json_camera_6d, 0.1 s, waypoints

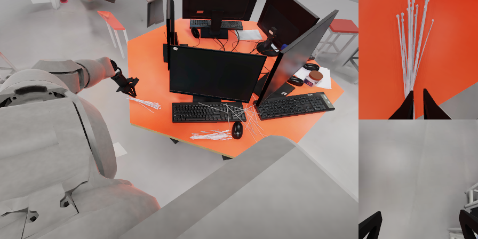R 635 429 583, 70 5 72, 54 62 -57, 89. L -267 -143 1051, 47 62 63, -33 78 -52, 11. Base. Head 58 58. Camera 875, 0 -55 -83
{"right": {"position": [0.635, 0.429, 0.583], "rotation": [0.475, -0.781, -0.406, 0.537, 0.623, -0.569], "gripper": 0.089}, "left": {"position": [-0.267, -0.143, 1.051], "rotation": [0.817, -0.037, -0.575, -0.334, 0.783, -0.525], "gripper": 0.011}, "base": [0.000, 0.000, 0.000], "head": [1.020, 1.004]}

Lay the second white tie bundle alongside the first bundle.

{"right": {"position": [0.635, 0.429, 0.583], "rotation": [0.476, -0.780, -0.407, 0.536, 0.624, -0.569], "gripper": 0.089}, "left": {"position": [-0.266, -0.143, 1.051], "rotation": [0.814, -0.028, -0.581, -0.347, 0.778, -0.524], "gripper": 0.011}, "base": [0.000, 0.000, 0.001], "head": [1.020, 1.004]}
